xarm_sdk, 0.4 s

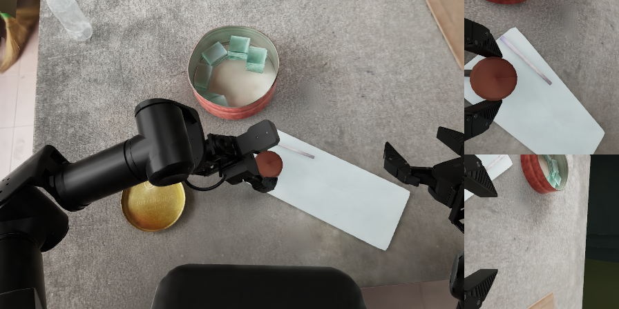R 372 -336 157, 77 23 -60, 28 -96 -1, 108. L 338 -57 32, 15 -46 -87, -95 -31 0, 70. Camera 143 1 854, 26 3 -96, 1 -100 -3
right.set_servo_cartesian([372.5, -335.6, 157.1, -179.2, -53.3, 15.7])
right.set_gripper_position(850)
left.set_servo_cartesian([337.9, -56.6, 32.3, 179.8, -29.1, -71.8])
left.set_gripper_position(549)

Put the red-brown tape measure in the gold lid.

left.set_servo_cartesian([325.0, -8.3, 86.6, 180.0, -29.9, -72.1])
left.set_gripper_position(419)
